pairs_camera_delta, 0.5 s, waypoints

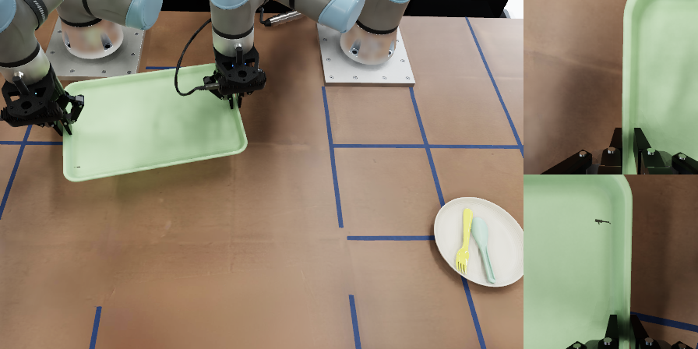R -418 -97 847, -5 50 87, -97 18 -16, 12. L -61 -164 907, -4 49 87, -97 18 -15, 12. Camera 801, 5 -50 -87

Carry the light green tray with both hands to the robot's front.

R: position x=+168 y=+101 z=-41 rotation rx=-0.1 ry=-0.1 rz=+0.1 grip=-12 | L: position x=+168 y=+99 z=-42 rotation rx=-0.2 ry=-0.1 rz=+0.1 grip=-12
